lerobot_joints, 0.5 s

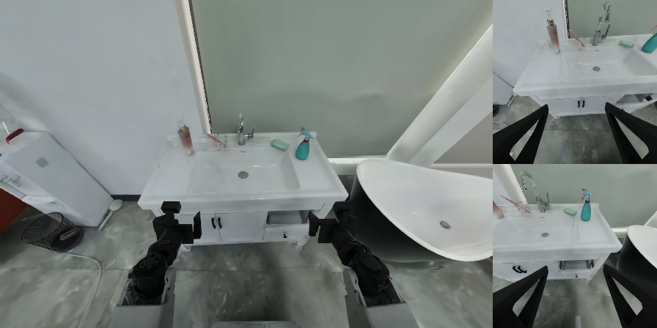R joints 28 -4 2 141 -4 -48 -6, 429 -209 330, 91 0 -42, 1 -100 1, 89. L joints -28 5 6 -141 5 49 1, 428 258 325, 90 0 -44, -1 -100 -2, 89. Torso joints -310. Base. Camera 159 58 840, 71 -1 -71, 0 -100 1
{"right_j1.pos": 27.5, "right_j2.pos": -3.7, "right_j3.pos": 2.5, "right_j4.pos": 140.9, "right_j5.pos": -3.9, "right_j6.pos": -48.0, "right_j7.pos": -5.6, "right_grip.pos": 99, "left_j1.pos": -27.8, "left_j2.pos": 5.0, "left_j3.pos": 5.8, "left_j4.pos": -140.5, "left_j5.pos": 5.5, "left_j6.pos": 49.2, "left_j7.pos": 1.2, "left_grip.pos": 99, "t1.pos": -310.0, "forward.pos": 0.0, "left.pos": 0.0, "turn_left.pos": 0.0}

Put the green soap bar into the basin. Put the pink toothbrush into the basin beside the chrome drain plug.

{"right_j1.pos": 23.0, "right_j2.pos": -11.4, "right_j3.pos": 8.0, "right_j4.pos": 145.9, "right_j5.pos": -21.0, "right_j6.pos": -54.0, "right_j7.pos": -25.3, "right_grip.pos": 99, "left_j1.pos": -25.7, "left_j2.pos": 15.4, "left_j3.pos": 5.2, "left_j4.pos": -145.0, "left_j5.pos": 26.6, "left_j6.pos": 54.4, "left_j7.pos": -17.1, "left_grip.pos": 99, "t1.pos": -301.4, "forward.pos": 0.0, "left.pos": 0.0, "turn_left.pos": 0.0}
